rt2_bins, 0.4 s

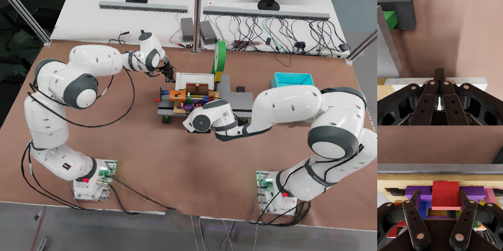R 357 -49 171, 61 2 -79, -4 100 0, 64. L 571 115 142, 1 -32 -95, 100 2 1, 1. Camera -163 -22 1113, 41 2 -91, 7 -100 1

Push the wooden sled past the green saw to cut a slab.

0 128 114 128 128 128 128 69 128 115 128 128 128 128 254
